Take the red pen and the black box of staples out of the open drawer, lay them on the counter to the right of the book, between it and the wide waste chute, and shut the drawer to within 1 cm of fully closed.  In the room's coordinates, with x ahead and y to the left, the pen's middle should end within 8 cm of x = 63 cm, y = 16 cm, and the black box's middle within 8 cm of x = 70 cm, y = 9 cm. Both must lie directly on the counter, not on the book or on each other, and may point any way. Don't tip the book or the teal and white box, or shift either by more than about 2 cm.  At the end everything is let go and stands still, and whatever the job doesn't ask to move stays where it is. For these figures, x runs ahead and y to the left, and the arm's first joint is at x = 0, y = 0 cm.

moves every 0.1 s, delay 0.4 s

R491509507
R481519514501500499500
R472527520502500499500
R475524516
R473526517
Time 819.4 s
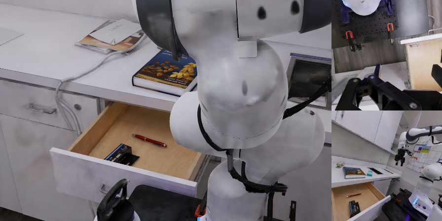C534 R528623464492598482415503552088e516539358

R472527519502503501500
R467530522503503501500
R474524516502503500500
R473525516
R471526518502503500500
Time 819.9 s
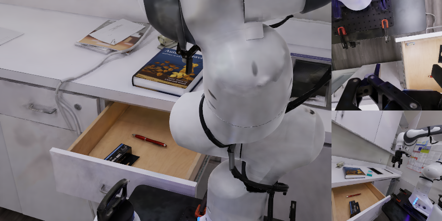C534 R521630470494598483414504550088e517537363

R467529522502503501500
R473523516
R472524517501502501500
R470524520502502501500
R465527524502503501500
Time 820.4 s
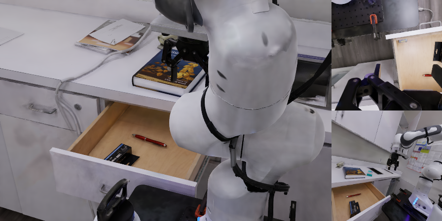C534 R512639476495599486414503551088e517534371

R471520518
R469521519501503501500
R468523522
R465526526502502500500
R473520520
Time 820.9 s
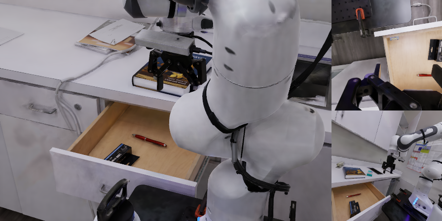C534 R503649482497599489414503551088e518531382

R475522522
R475524524501502499500
R471528528
R477522522
R475523523501502500500
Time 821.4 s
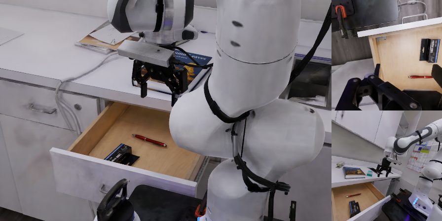C534 R493657488496600491414501552088e519530394

R475525525
R471528528502502499500
R476522522
R473524523
R470525524501502501500
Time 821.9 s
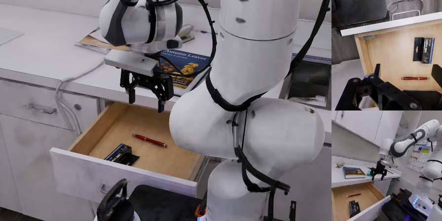C534 R485666495497600493415501552088e522531409

R466528527502502500500
R473523521
R473525521
R473527524502502500500
R472528527503501499500
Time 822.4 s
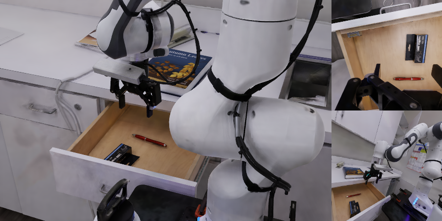C534 R476674502498600495415501552088e525535425

R476524522
R478522520
R481519519
R484517519
R486515517502502499500
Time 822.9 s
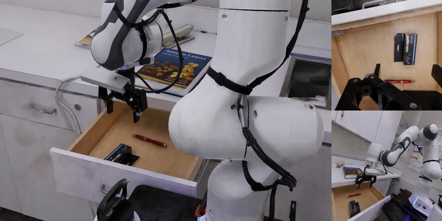C534 R467683508498600497415500552088e524542438

R488513515502502499500
R490511513502502499500
R491509511
R492508511
R493508510
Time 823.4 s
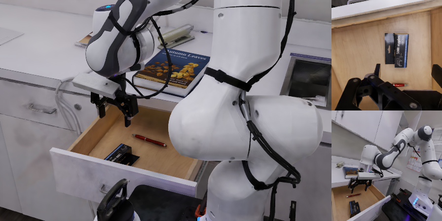C534 R461689513498600497415500552088e521548446

R493508510
R495507509
R497505508
R498503506
R500502506502501498500
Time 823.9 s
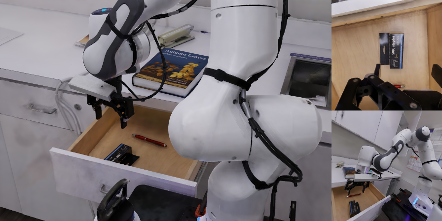C534 R458692515498600498415499553088e520551449

R500502505502501498500
R500502504
R499501502
hold
hold
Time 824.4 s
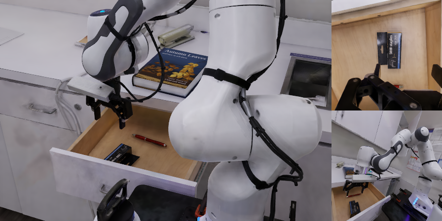C534 R457693516498600498415499553088e519552451

hold
hold
hold
hold
R503515499500499500488
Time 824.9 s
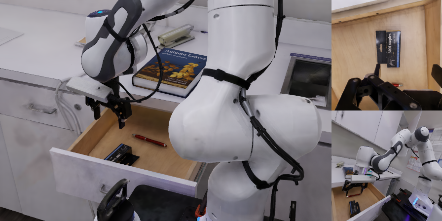C534 R457693517499600499416500554088e518553451

R505530498500499500488
R506543498500498500491
R503536498
R501538499500499501494
R500537501500499501493
R500537502501500501494
R499531502
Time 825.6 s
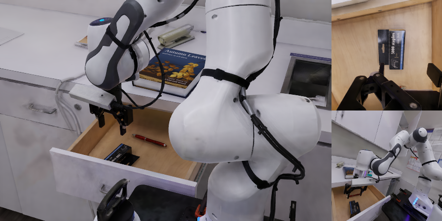C534 R459700516501600500415501552076e517555454

R498528502
R497523503
R497520503
R497517503
R497514503
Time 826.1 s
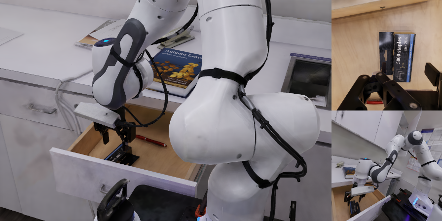C534 R460714515500600499414501552070e514563459

R497512503
R498511502
R498511502
R498511501
R498508501
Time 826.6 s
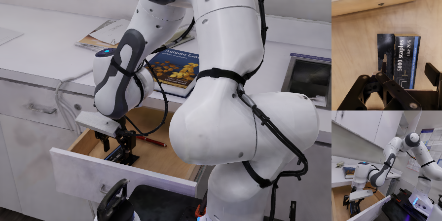C534 R460721516500600499414501552070e512568462

R498505502
R498502502
R498501502
R498500501
hold
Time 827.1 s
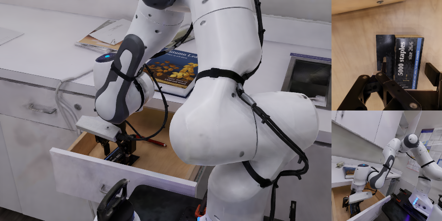C534 R460724516500600499414501552070e511570464

hold
hold
hold
hold
hold
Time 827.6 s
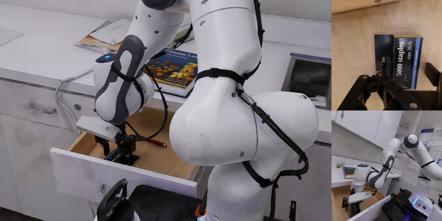C534 R460725516500600500415500552070e511571464

R500500500500499500460
R500500500500499500460
R500500500500500500460
R500500500499500500460
R500500500499500500460
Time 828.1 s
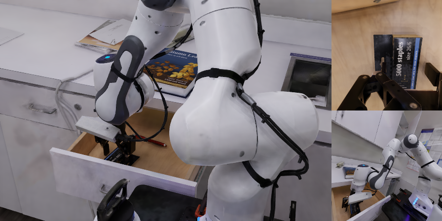C534 R459725516500600500415500552068e511571464

R500500499499500500464
R500500499499500500466
R500500499499500500466
R500500499499500500466
hold
